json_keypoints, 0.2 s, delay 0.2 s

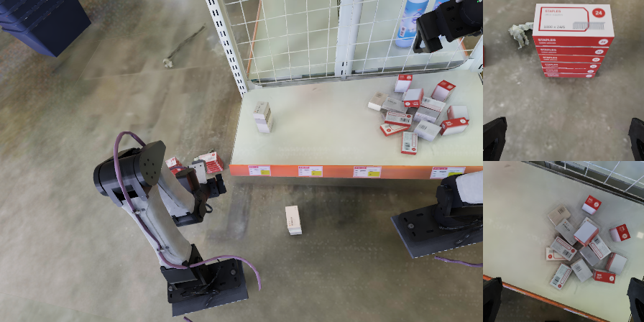R 276 -353 435, 47 -1 -88, 0 -100 1, 90. L 334 283 80, 74 -7 -67, -8 -100 1, 88. Camera -113 41 831, 54 12 -83, -19 -95 -26
{"right": {"points": [219.6, -351.9, 541.4, 275.6, -297.8, 435.0, 275.7, -407.4, 435.7]}, "left": {"points": [246.0, 291.1, 160.4, 329.9, 228.9, 80.3, 339.0, 336.8, 79.3]}}

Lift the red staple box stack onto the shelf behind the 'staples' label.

{"left": {"points": [252.9, 291.4, 172.5, 344.3, 227.9, 101.7, 354.8, 336.7, 102.1]}}
